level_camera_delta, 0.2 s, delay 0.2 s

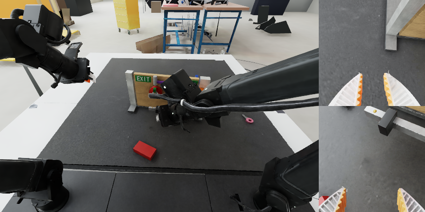R 20 372 373, -36 75 55, 91 16 38, 44. L -241 248 435, 18 74 65, 98 -14 -11, 18. Camera 487, 0 65 76, 100 0 0

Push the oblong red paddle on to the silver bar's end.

R470541432460444449500 L472475503520492515501
